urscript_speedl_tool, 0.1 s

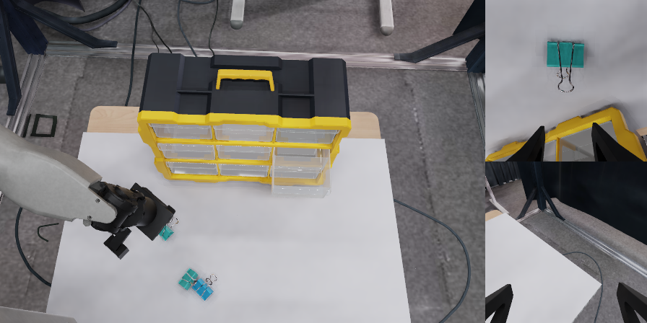R 209 718 -17, 69 37 62, 67 0 -75, 89. L -179 850 257, 20 95 25, -77 -1 64, 40. Camera 948, 0 91 41, 100 0 0

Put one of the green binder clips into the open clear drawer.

speedl(in_tool([0.000, 0.000, 0.000, 0.00, 0.00, 0.00]), a=5) # right
rq_move(0) # right
speedl(in_tool([0.005, -0.003, 0.013, 0.02, -0.01, 0.06]), a=5) # left
rq_move(140) # left
